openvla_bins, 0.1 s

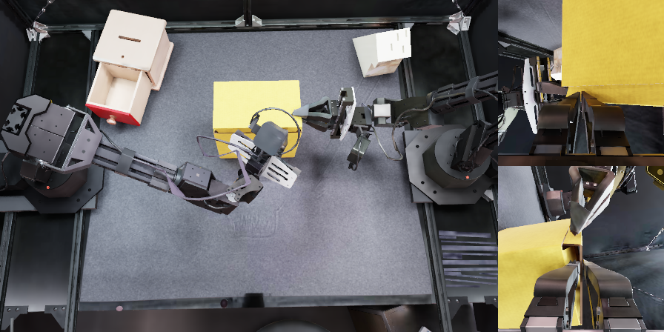R 104 -110 886, -100 2 0, -1 -43 -90, 2. L 75 -70 873, 52 -59 62, -82 -54 17, 0. Camera 1010, -1 -29 -96

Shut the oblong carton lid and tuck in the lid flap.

128 128 128 128 128 128 0 127 131 124 128 128 128 0
